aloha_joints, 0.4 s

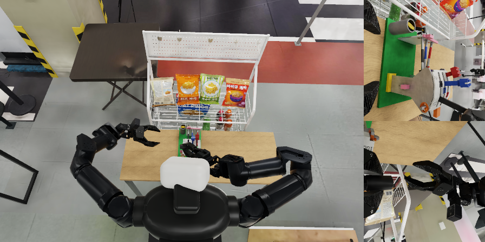R joints 93 -117 -62 -156 -17 47 -21, 364 -1 253, 63 68 -38, 53 -2 85, 24. L joints 92 130 46 -73 73 -29 -49, 475 141 138, 5 -88 -47, -100 -5 0, 80. Camera -112 20 1347, 50 -1 -86, 0 -100 1
[1.597, 2.271, 0.799, -1.281, 1.276, -0.513, -0.855, 0.86, 1.621, -2.039, -1.086, -2.727, -0.290, 0.823, -0.360, 0.25]

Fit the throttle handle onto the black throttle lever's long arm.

[1.597, 2.271, 0.799, -1.281, 1.276, -0.513, -0.855, 0.86, 1.552, -2.029, -1.237, -2.576, -0.523, 0.682, -0.156, 0.00]
